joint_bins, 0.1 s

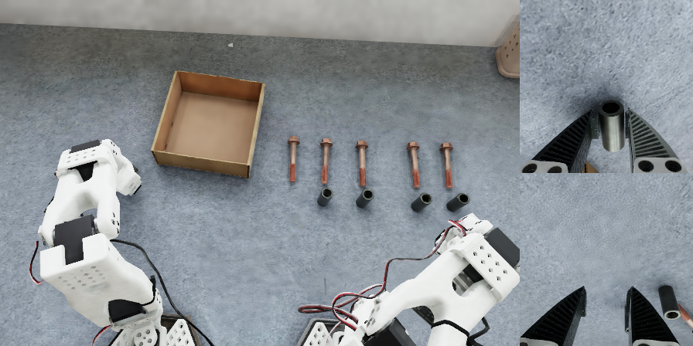R joints 51 -32 43 61 101, 113 -249 74, 18 -25 -95, 70 72 -5, 21. L joints -24 12 22 42 39, 223 205 18, 23 8 -97, 53 83 19, 17. Camera -6 -1 562, 41 -1 -91, 3 -100 2

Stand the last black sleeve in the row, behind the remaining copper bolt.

128 128 128 128 128 50 132 114 135 134 123 0
